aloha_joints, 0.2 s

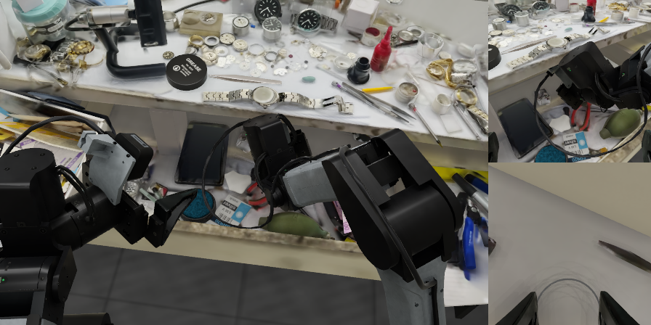R joints 36 122 63 19 33 -2, 460 -7 22, 84 -6 -54, 18 -91 38, 42. L joints 11 25 33 -31 43 17, 214 154 241, 78 -55 -29, -57 -82 0, 98. Camera -121 0 779, 56 7 -82, 14 -99 1
[0.188, 0.437, 0.568, -0.545, 0.753, 0.291, 1.00, 0.631, 2.138, 1.102, 0.336, 0.578, -0.042, 0.43]

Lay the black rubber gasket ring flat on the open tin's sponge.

[0.188, 0.437, 0.568, -0.545, 0.753, 0.291, 1.00, 0.649, 2.100, 1.109, 0.239, 0.576, -0.086, 0.38]
